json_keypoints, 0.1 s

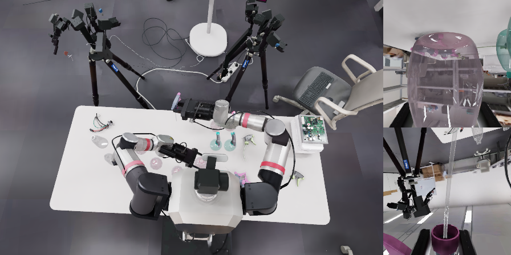R 432 155 428, 20 95 -23, -95 25 18, 29. L 196 10 165, -26 -86 -44, 95 -30 1, 70. Camera -6 52 1386, 32 2 -95, 5 -100 0
{"right": {"points": [407.6, 40.5, 455.5, 455.5, 148.7, 423.9, 408.4, 160.8, 432.6]}, "left": {"points": [227.3, 113.1, 217.9, 238.3, -3.2, 165.5, 152.7, 23.5, 164.9]}}

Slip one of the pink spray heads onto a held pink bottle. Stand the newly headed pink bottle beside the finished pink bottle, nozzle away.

{"right": {"points": [398.5, 57.7, 461.4, 422.1, 171.7, 430.7, 402.2, 174.2, 431.0]}, "left": {"points": [227.4, 113.1, 217.8, 219.0, 2.7, 165.3, 172.0, 17.4, 165.0]}}
